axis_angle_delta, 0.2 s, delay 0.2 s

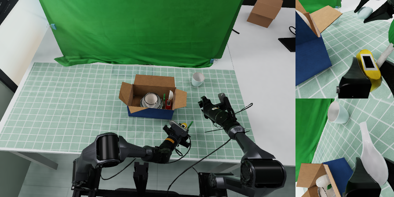R 354 -251 120, 68 17 -72, -56 -51 -65, 37. L 234 -149 87, 74 -52 -43, -59 -81 -3, 42. Camera -121 29 938, 52 1 -85, 6 -100 3

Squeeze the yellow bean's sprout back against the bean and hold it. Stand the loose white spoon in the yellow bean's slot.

right position: -3.1 4.1 4.2; rotation: 0.80 0.38 -0.46 34.9; gripper: 3.1
left position: 3.6 -3.3 -0.5; rotation: -0.56 -0.41 0.72 8.2; gripper: 3.5
